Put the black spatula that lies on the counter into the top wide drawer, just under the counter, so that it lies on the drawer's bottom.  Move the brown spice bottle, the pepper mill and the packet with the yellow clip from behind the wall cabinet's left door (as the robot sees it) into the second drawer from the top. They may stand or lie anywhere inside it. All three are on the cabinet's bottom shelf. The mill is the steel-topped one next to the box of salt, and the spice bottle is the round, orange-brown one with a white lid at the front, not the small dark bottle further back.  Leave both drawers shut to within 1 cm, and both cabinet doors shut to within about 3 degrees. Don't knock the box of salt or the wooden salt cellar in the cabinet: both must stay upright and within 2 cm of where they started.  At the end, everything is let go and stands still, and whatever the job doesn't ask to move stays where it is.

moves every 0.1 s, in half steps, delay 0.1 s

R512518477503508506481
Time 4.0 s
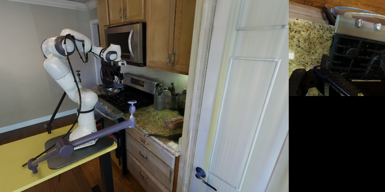C520 R435586583494597523421481559087e376504466

R526534454508516511481
R547562418516530517484
R562578390521542522494
R571590370525546526500
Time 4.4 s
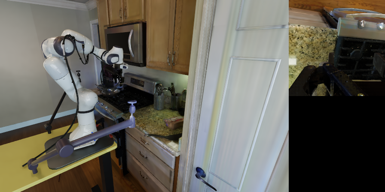C520 R441594575489596527431474568068e375505464

R569594362529548525500
R567594363529550525500
R566594365529550525500
R566592369529550525500
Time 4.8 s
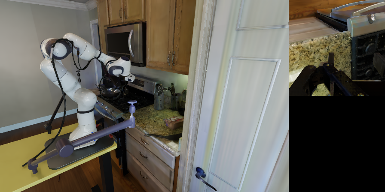C520 R453609553484590541456457579068e375506460

R569592371529550525500
R573594372527550525500
R577600373525550526500
R583604372523550526500
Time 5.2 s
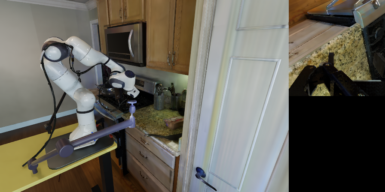C520 R462623533485580558485440579068e380505460

R588608367521548526500
R591608368517546525500
R591604370515542526500
R587600381513536526500
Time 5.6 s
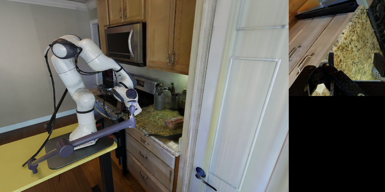C520 R472637515492569572515430570068e399503469

R584600388513532524500
R580608395514528520500
R576616398518524517500
R572632407525518514500
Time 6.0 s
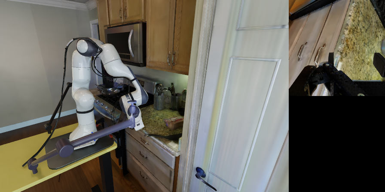C520 R483649500499562579535426558068e428510484

R568646418532514508500
R560664444541504500500
R554678463547496491500
R544684496555482479500
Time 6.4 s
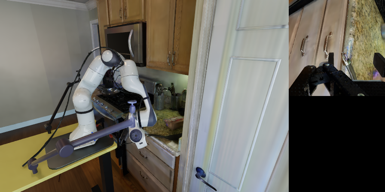C520 R490665490503550586539420545068e454529486

R538686519559474468500
R532676537560470462500
R529666543559468458500
R528642550553470459500
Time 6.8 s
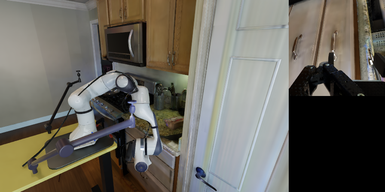C520 R493693494497523597521405523068e472568471

R524622550550470462500
R517584558537474470500
R516556564528478476500
R515524566519484484500e488564492
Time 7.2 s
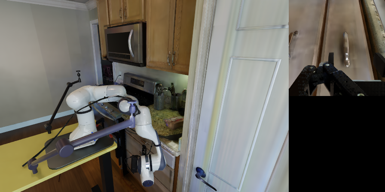C520 R495708503490506599506400507068e473592466

R513502565512488489500e496524499
R514488560507492493500
R513488557503496495500
R509488559
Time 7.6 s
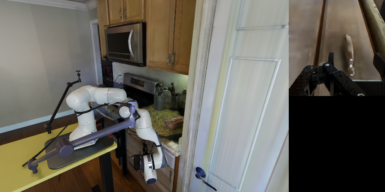C520 R497710515486499599501400499068e472599468

R508488564
R508488562
R507486558
R507488537
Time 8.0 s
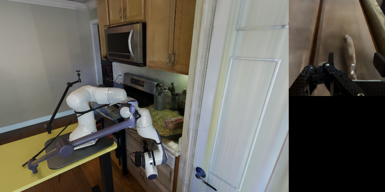C520 R498709524483498599500400498068e473598470

R508490521494502501500
R509490506494504501500
R511492502496506501500
R510492500496506501500
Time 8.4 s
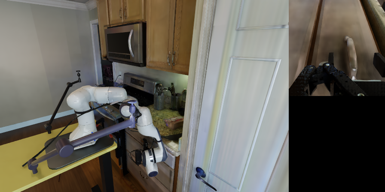C520 R497709527482498598500400498068e473597472

R510492500496504501500
R508492500
R506492501
R502496502
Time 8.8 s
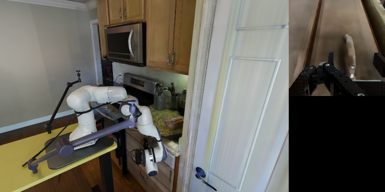C520 R499708527484500599499400500068e474596472

hold
hold
R498504502
R500502502
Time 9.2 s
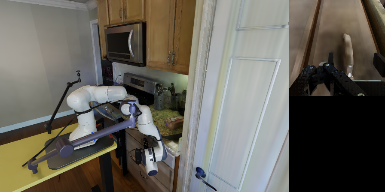C520 R499708527484500599500400500068e474594472

R500502502
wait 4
R502506500500500500460
R502510500500500500460
R502510500500500500460
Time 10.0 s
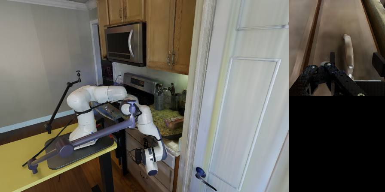C520 R498708527484500599500400500055e474595472

R502510500500500500460
R485508487502500500460
R469508475502500500466
R437508449502498500477
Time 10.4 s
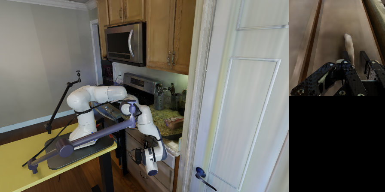C520 R498709527485501599501400501014e474594472

R408502426504498499487
R377502402502494500487e494490446
R355502383502492500487e489490435
R343502373502492500490
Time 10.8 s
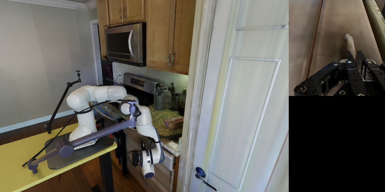C520 R489709519485501599500400501014e473594468

R341502372502492500490
R353502382500490498490
R367502393500490498490
R396502416500490498490e487504452
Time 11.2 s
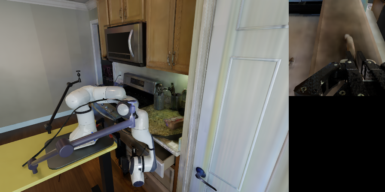C520 R470709504483500599500400500014e472593461

R420500436500490498490e486504458
R447500457502492498490
R466500472502494498490
R476500480502494498490
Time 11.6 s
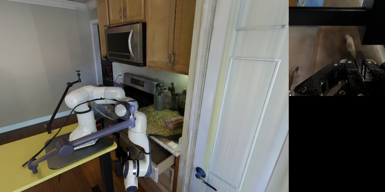C520 R462709498482501598501400501014e471593457

R478500482502494498490
R478500482502494498490
R478500482502494498490
R480500483502494498490
R483500485
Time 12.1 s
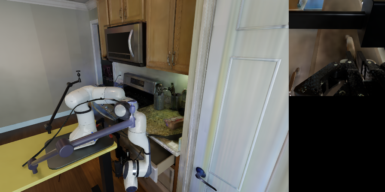C520 R461709497481501598500400501014e471593456

R490500490
R495500495
R502500500
R504500501
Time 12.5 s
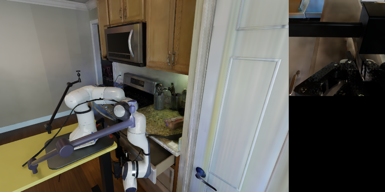C520 R459709495479501598500400500014e470593455

R505500503
R505500503
R505500503
R505500503
R505500503
R505500503
R505500503
R505500503500500502540
R505500503500500502540
R524500475500500502540
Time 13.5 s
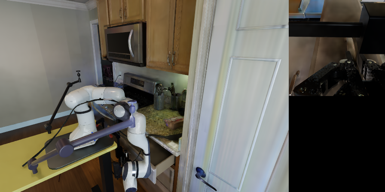C520 R460709495479500598499400500025e470593455

R541496449500500502540
R560474419497506507540
R572454398494510509540e480468441
R569408395485520519534e485404446
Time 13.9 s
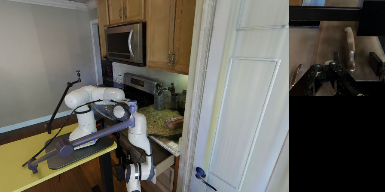C520 R467708487479502598500400502064e469592452

R566366400479528527524
R570334427465538531514
R576316461454544535505
R583324510444548535500
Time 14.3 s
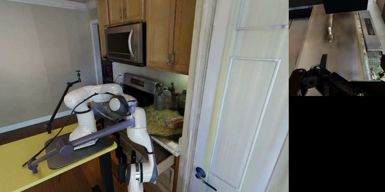C520 R477695471489511599512402512087e468579450

R581340552433550535500
R576358587427550534500e401208662
R569368605425550535500e359224668
R562374610425550533500
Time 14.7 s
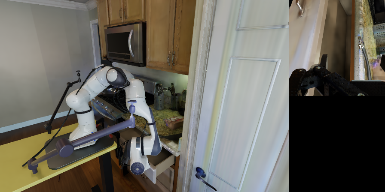C520 R494675472505542591533414538087e463544464

R555376604426550531500
R551388596425542523500
R550400588424532519500
R541428576423508513500
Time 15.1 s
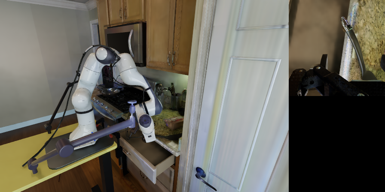C520 R510659487511576565552440561087e443517486

R538452562422488507500
R535490544425464500500
R537520534428446496500
R539552523436438494500
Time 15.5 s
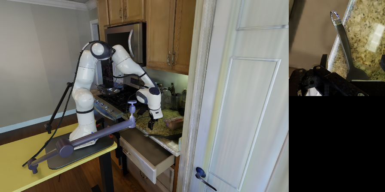C520 R518651500502596527542475587087e431512497

R544576516440438495500
R540600507456456496500
R537614501469472498500
R527606495483486497500
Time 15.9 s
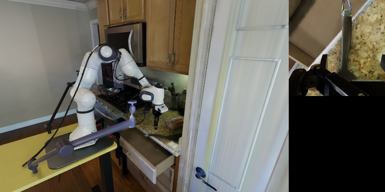C520 R523660505499600506518494598087e436517507

R521590492489492498500
R515558493
R511530494
R507510497505500495500
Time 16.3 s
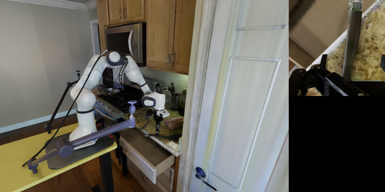C520 R526673505497600497513503599087e443526514

R504502497505500495500
R500500498505500495500
R496500501505500495500
R494500499506500497500
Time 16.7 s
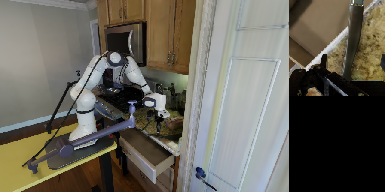C520 R527674505499600498513502599087e445527514

R491500498
R489498498
R492494502
R493492503
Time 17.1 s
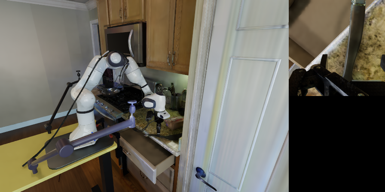C520 R527675504500600499513501599087e445527513

R495492505
R496494503
hold
hold
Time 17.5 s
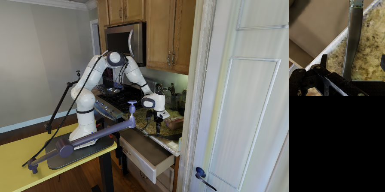C520 R526673505500600500513500599087e444526513

hold
hold
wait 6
R496524499498504500460
R489546498498506500460
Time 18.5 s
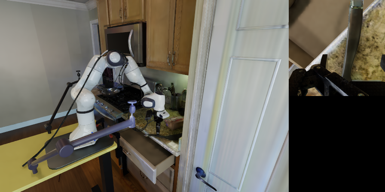C520 R526673505500600501513500599086e444526513

R489544498498506500460
R495536497498504498460
R504522497500504498460
R506510497500502498460
